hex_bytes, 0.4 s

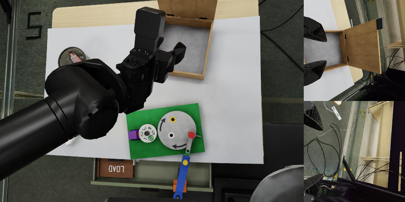R 560 670 323, -20 57 80, 97 0 24, 92. L -57 625 220, 23 77 60, 94 -2 -34, 41. Camera 865, -17 98 10, 99 17 0

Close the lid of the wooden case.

800800800800800800000A006F688A83C6F87A47BA
